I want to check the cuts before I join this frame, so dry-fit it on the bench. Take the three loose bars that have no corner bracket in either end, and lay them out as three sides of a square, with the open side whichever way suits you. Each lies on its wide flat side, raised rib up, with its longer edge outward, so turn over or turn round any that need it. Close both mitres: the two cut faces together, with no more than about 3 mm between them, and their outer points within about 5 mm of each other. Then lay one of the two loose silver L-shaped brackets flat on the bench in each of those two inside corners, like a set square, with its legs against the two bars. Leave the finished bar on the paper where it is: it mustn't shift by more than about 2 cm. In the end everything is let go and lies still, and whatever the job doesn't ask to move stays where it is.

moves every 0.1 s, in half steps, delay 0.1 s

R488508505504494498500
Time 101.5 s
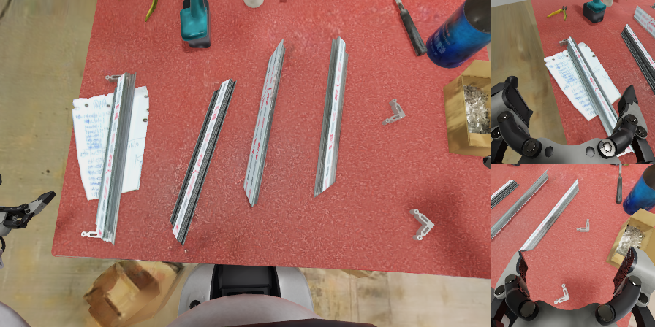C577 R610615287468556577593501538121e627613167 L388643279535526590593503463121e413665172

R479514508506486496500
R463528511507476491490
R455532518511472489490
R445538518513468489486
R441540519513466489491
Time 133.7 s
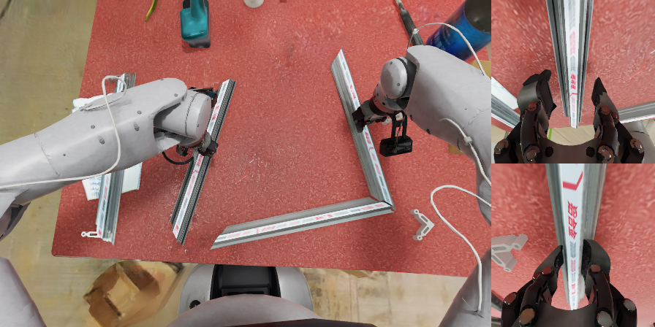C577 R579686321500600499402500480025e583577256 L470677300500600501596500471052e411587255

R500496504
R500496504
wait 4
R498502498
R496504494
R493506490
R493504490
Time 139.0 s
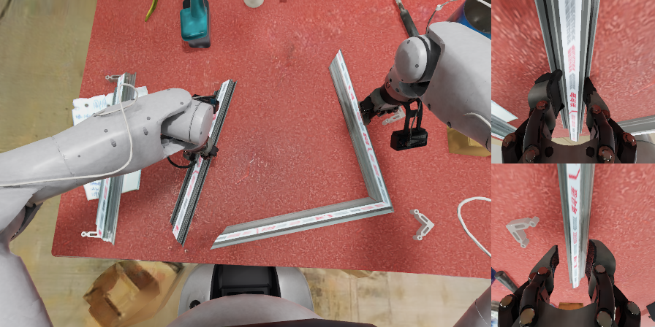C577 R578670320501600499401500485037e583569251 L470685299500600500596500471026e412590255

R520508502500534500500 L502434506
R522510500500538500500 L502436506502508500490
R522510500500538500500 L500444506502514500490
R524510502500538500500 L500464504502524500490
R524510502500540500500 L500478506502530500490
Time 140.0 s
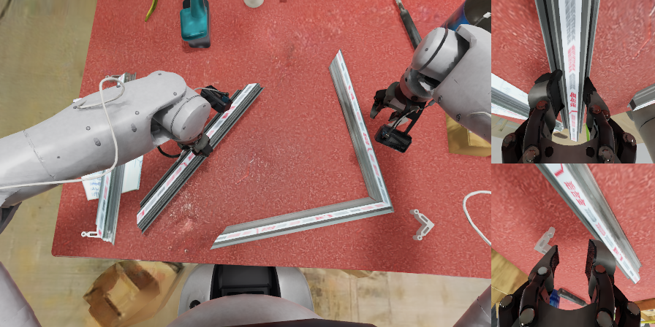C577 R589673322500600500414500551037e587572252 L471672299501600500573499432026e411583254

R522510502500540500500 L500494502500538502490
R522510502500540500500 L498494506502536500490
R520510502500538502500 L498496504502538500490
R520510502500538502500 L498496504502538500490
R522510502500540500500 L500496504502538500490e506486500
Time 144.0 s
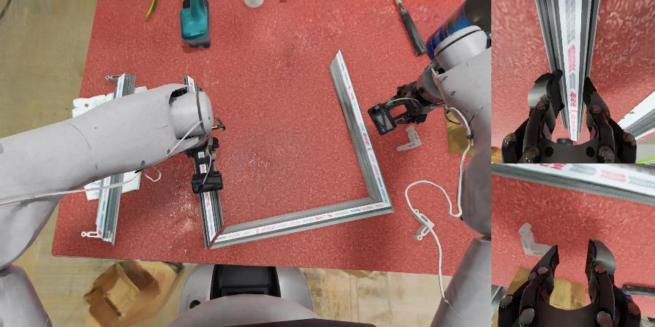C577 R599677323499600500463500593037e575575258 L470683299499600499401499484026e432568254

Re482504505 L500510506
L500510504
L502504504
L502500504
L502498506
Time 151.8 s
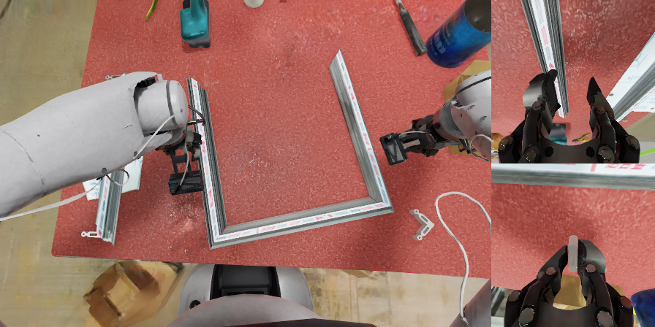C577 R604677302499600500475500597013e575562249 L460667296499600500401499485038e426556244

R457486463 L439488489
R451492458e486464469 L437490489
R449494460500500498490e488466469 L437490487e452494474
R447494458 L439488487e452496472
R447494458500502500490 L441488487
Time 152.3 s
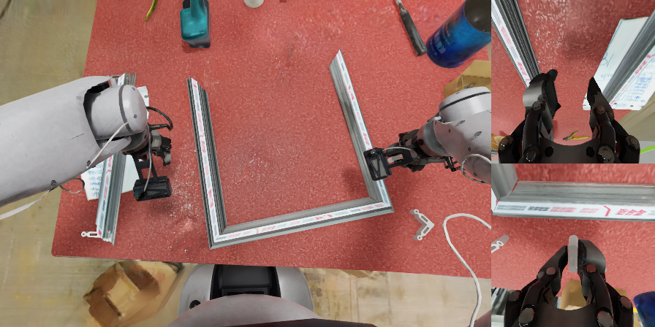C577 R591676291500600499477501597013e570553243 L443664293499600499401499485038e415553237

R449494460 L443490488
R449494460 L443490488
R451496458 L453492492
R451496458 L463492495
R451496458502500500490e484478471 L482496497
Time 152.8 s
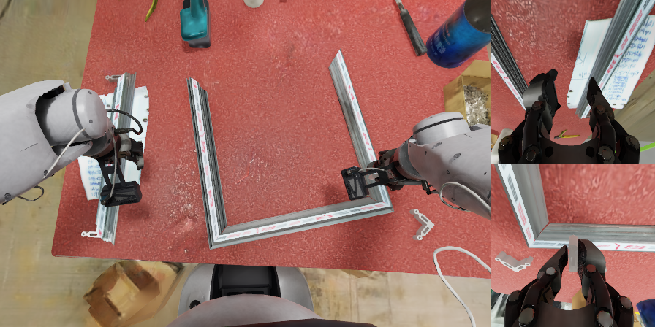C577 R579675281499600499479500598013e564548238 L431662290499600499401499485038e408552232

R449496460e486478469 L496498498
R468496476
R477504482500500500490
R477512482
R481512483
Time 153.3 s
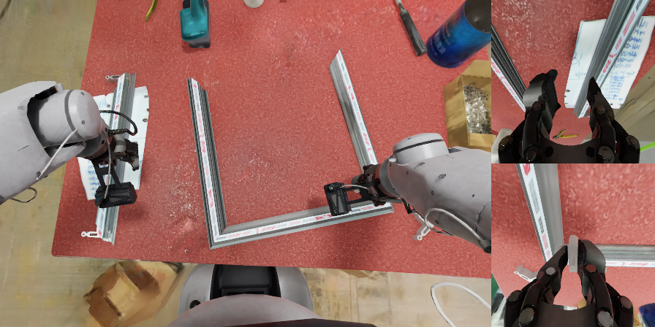C577 R570676273499600500480500598013e560545234 L430662290499600499401499485038e407551231

R493518492
R498522498
R498524496
R498520496
R498512498
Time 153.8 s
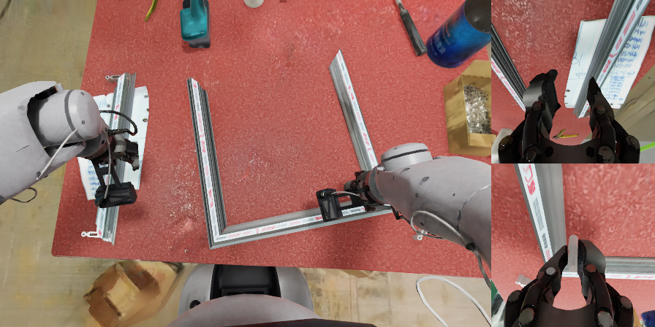C577 R568681271499600500479500598013e559547236 L430662290499600499401499485038e407551231

R500510500
R502510504
R502510504
R502508504
R502510504e513506507
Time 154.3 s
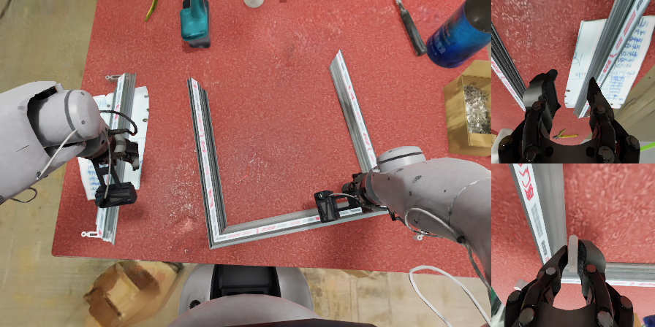C577 R567684271499600500479500598013e559549239 L430662290499600500401499485038e407551231

R502508504e513506507
R500504504
R500500504
R500500506
R500498506
hold
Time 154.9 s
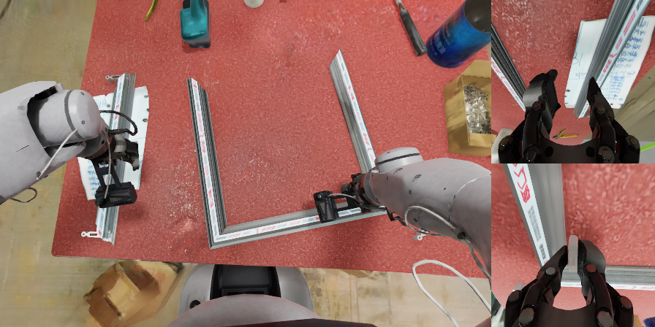C577 R567685271499600500479500598013e560550240 L430662290499600500401499485038e407551231

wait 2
R504500500
R508502497
R512504495
R511504491
R505504492
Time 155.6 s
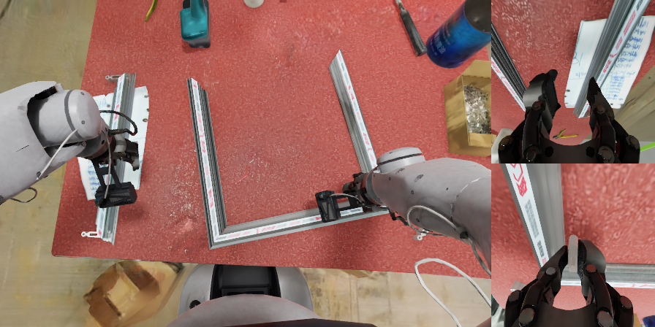C577 R569686271499600501479499598013e561550240 L430662290499600500401499485038e407551231

R502502496
hold
hold
hold
R502502498
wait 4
R500500500500500500514
R500500500500500500507
R500500500500500500505
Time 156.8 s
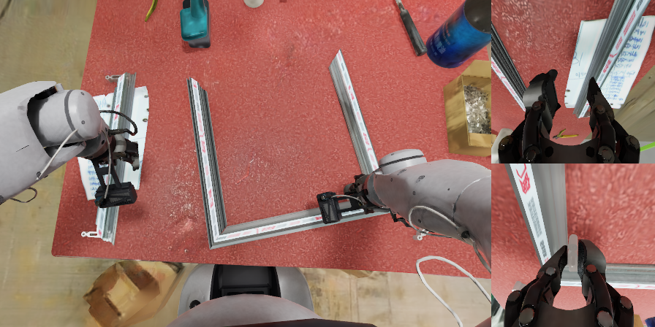C577 R569686270499600500479500598017e561550240 L430662290499600500401499485038e407551231

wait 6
R500498500
hold
R500492500
R500484498
R500472500
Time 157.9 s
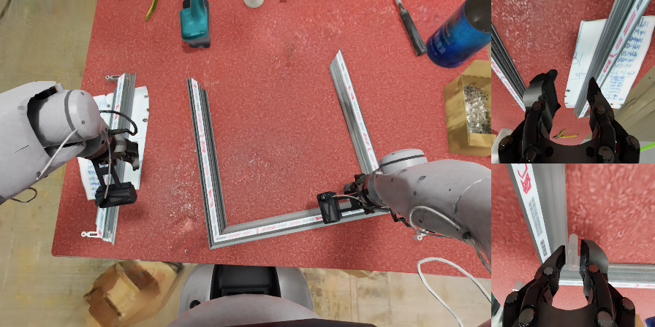C577 R569685270499600500479500598019e561549239 L430662290499600500401499485038e407551231

R500464500
R502464502
R504466500
R513468493500496498500
R523468488500492498500
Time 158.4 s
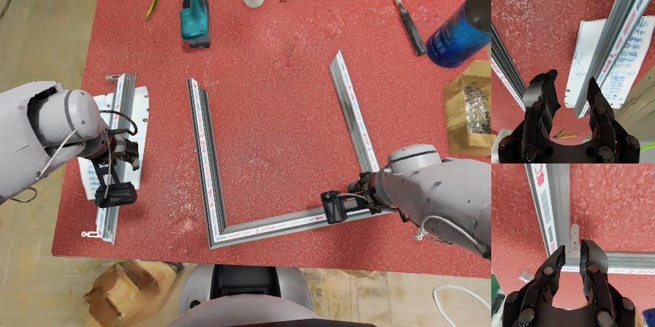C577 R570677269499600500478500598019e563544232 L430662290499600500401499485038e407551231

R538480477502486500505e540484469
R548492470502482500505e554488472
R551500464500482502507
R551502464500480502505
R555504462500480502511
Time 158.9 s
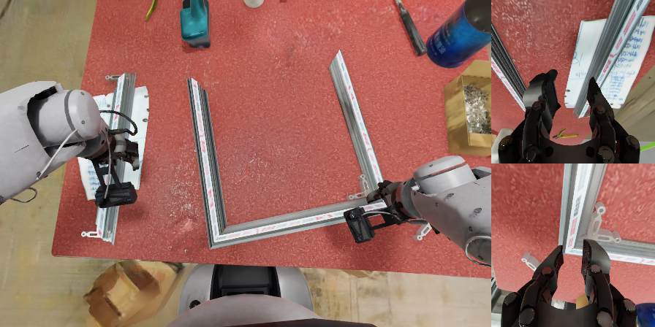C577 R581675263500600500463500593026e570542226 L430662290499600500401499485038e407551231

R555506462500480502509
R557506463500480500505
R557504461500480500500
R555504462500482500500e538502479
R550504466500484500500e535502481
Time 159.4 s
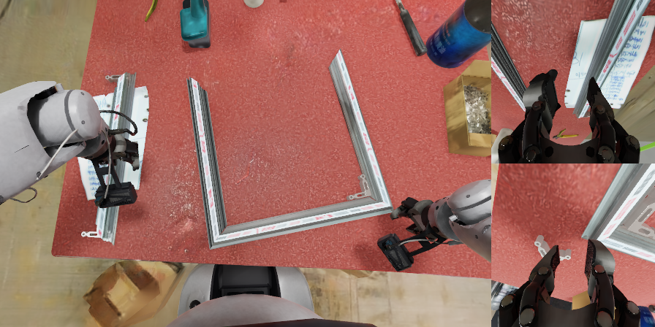C577 R595676254500600500444500583035e577541223 L430662290499600500401499485038e407551231

R531504480500490502500
R527502482500492502500
R527502484500490500500
R527502486500492500500
R521500488500492500500
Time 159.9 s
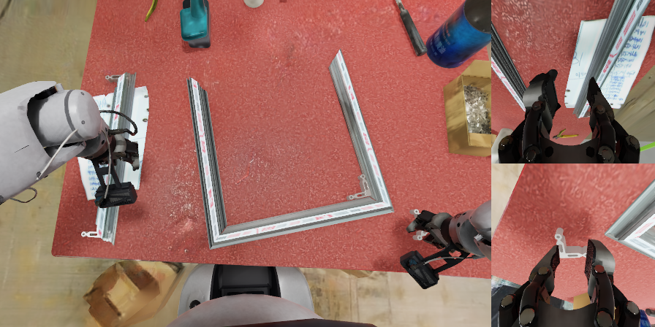C577 R603677248500600500436500577035e582542220 L430662290499600500401499485038e407551231

R515500493
R512500495500496500500
R512500495
R512500495500498500500
R510500495502496500500
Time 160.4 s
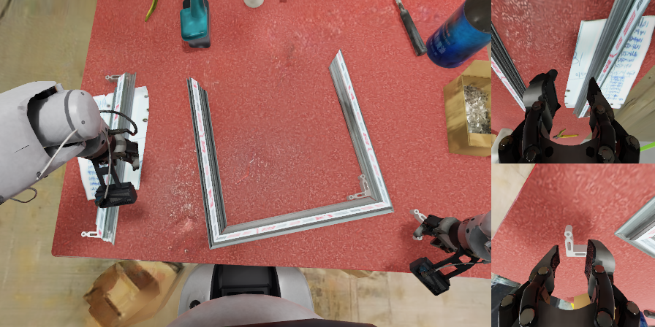C577 R607677246500600499432500574035e584542220 L430662290499600500401499485038e407551231

R510500495
R510500495500498500500
R506500498
hold
hold
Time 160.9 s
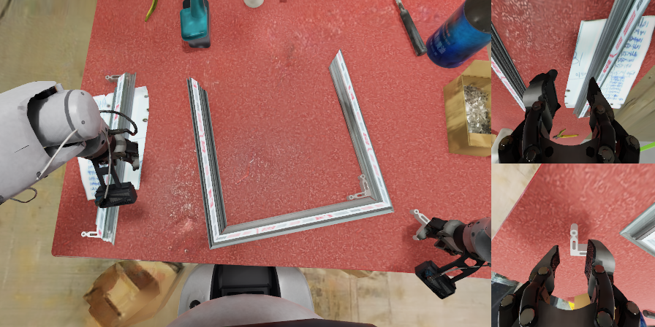C577 R609677245500600500431500572035e585543220 L430662290499600500401499485038e407551231

hold
R500516502
R500528502
R498524502
R498520502
R500518504
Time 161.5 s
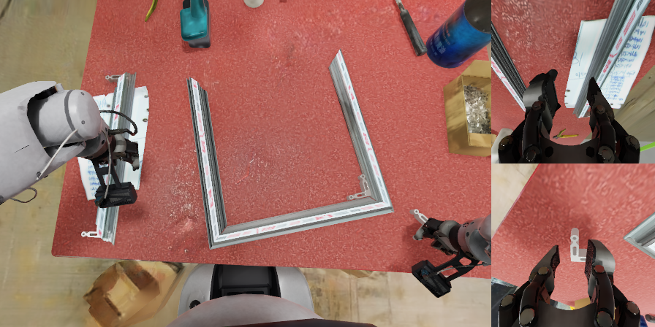C577 R609681245500600499431500572035e587545222 L430662290499600500401499485038e407551231

R498518502
R498514502
R498510502
R498508502
R498510504
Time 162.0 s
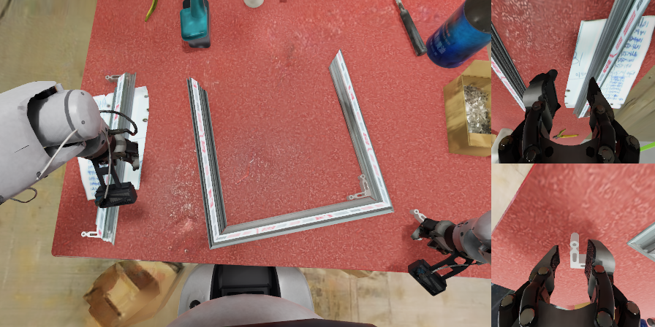C577 R609684245500600499431500572035e589547225 L430662290499600500401499485038e407551231

R498512504
R498510502
R498506502502500500465
R498504504502500500465
R498502502500500500477
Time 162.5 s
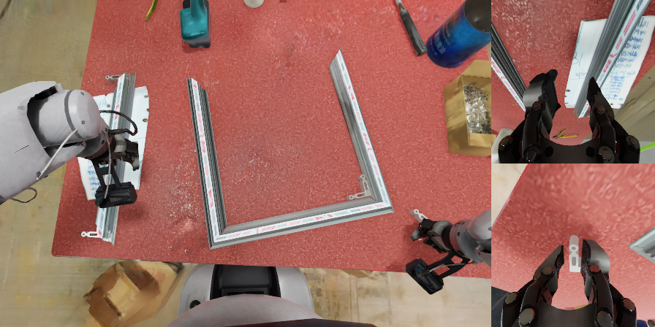C577 R609686245500600500431500572012e590548226 L430662290499600500401499485038e407551231

R498502500500500500489
R498502500500500500489
R498500500500500500489
R498486500
R498472500
R496456502500502500490
R494446504500506498490
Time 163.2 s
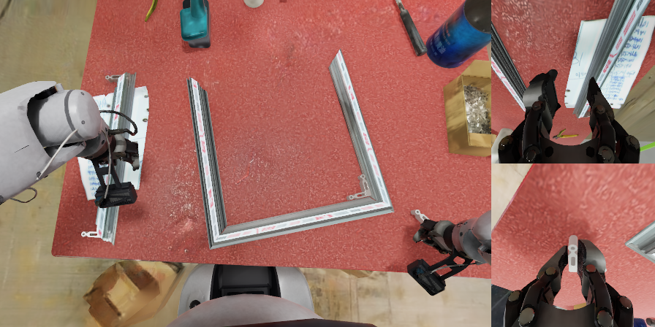C577 R608683245499600499431500572012e588546224 L430662290499600500401499485038e407551231

R479454508502514498490
R463466511502520498490
R441482513500526500490
R433490515500530500490
R427496514500530498490
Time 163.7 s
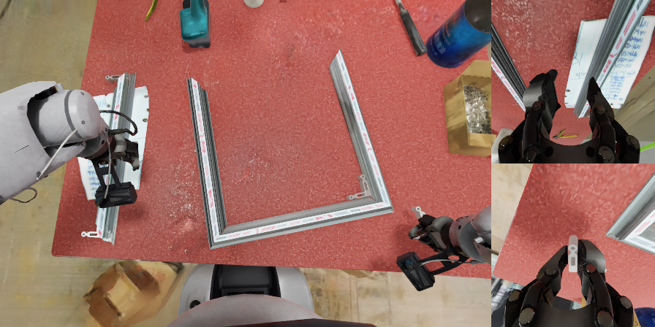C577 R598675247499600500449500586012e580540218 L430662290499600500401499485038e407551231

R427498514500530498490
R427500512500530500490
R429500512500532500490e482496501
R429500510500532498490e478496504
R425498510500530500490
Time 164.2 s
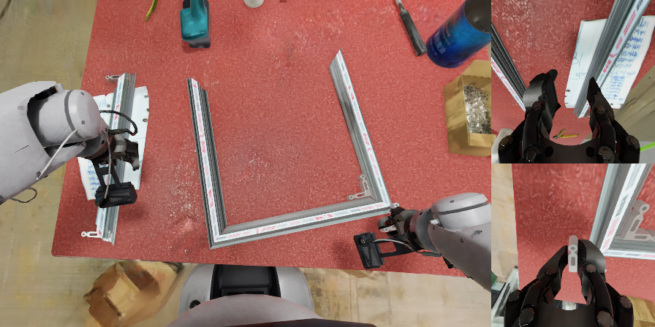C577 R582675250499600500476499597012e574539219 L430662290499600500401499485038e407551231

R426498508498530498490
R429500510498530498490
R429500510500530498490
R431500511500530498490e465502511
R431500511500530498490e469504510
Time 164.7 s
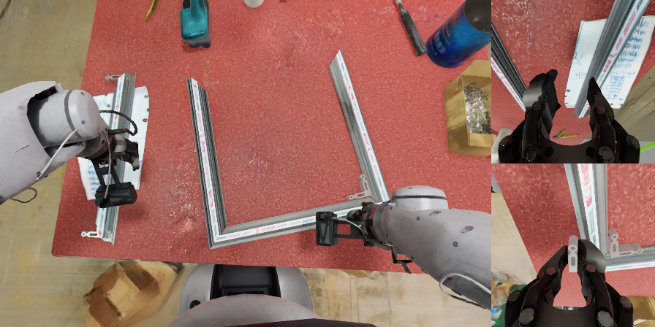C577 R562675253499600500510500599012e564539221 L430662290499600500401499485038e407551231

R427500512500530500490
R429500512500530498490
R429500514500532498490
R429500514500532498490
R429502512500530498490e479510516
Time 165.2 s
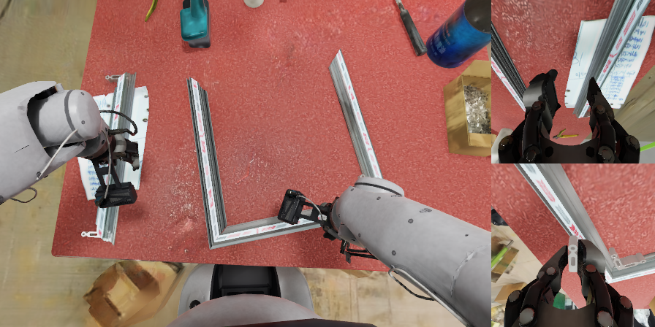C577 R545675256499600500538500592012e556540224 L430662290499600500401499485038e407551231

R429502512500530498490e490512521
R422500508498532502490
R423500510498532502490
R427500510500530500490
R427502510500530500490e490518529
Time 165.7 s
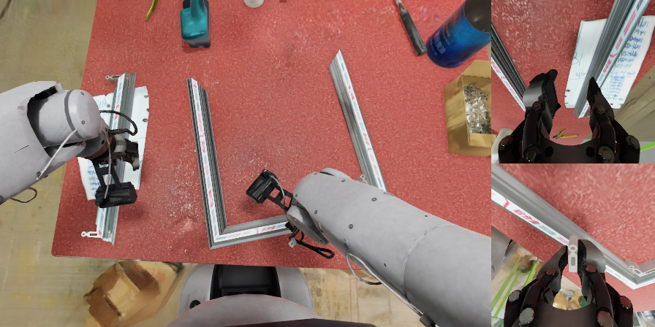C577 R526675260500600501567500574012e550543228 L430662290499600500401499485038e407551231

R425502510500532500490e497522536
R420500506498534502490
R420500508498532502490
R424502508498532500490
R424502508498532500490e489532539
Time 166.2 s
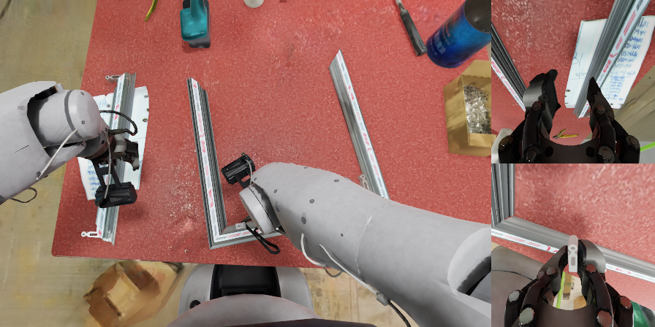C577 R510674263500600501586500552012e546547234 L430662290499600500401499485038e407551231

R424502508500532500490e495536544
R418502504498532504490
R448500502498518502490
R458510501498514502490e494528529
R458516503498518500490e497536536
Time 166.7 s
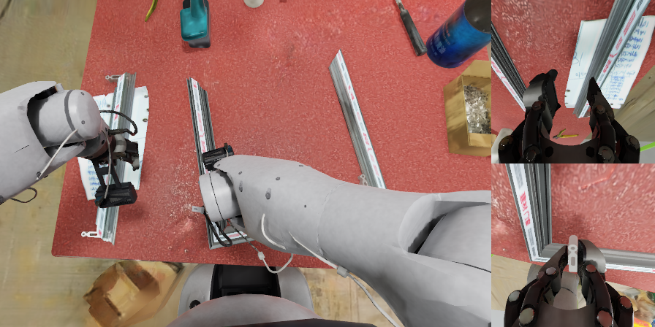C577 R495675265500600501596499529012e542554241 L430662290499600500401499485038e407551231

R462512499498514502490
R476520498498506502490
R486526495498504500490
R490528497e500530526
R492522499500502500490e506528524
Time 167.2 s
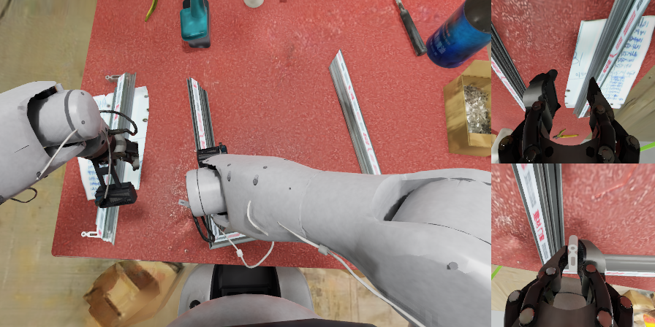C577 R489680266501600501598499520012e541560247 L430662290499600500401499485038e407551231

R492512495
R494510494
R496510496
R498512496
R498512498
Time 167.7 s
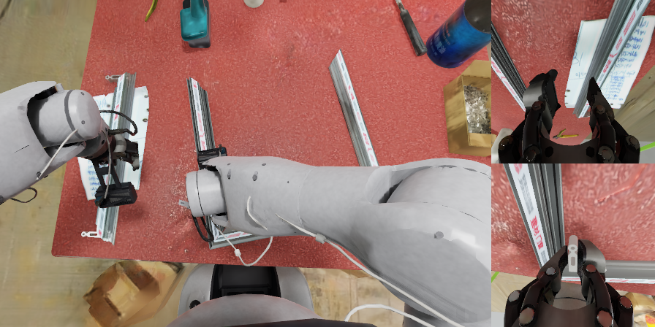C577 R488683266500600501598500519012e542564250 L430662290499600500401499485038e407551231

R498512498e505514512
R498512498e505516514
R496508496
R496502496
hold
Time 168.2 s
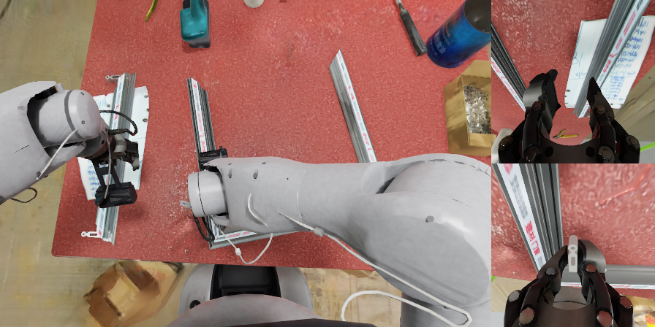C577 R488686266500600500598500519012e542566251 L430662290499600500401499485038e407551231

hold
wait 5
R498502496
R495502492
R497502492
R495504492
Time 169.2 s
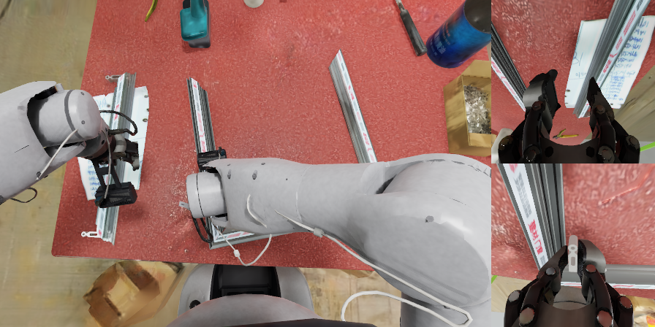C577 R487685265500600500598500519012e542566251 L430662290499600500401499485038e407551231

R495504492
R495502492
R498502496
hold
hold
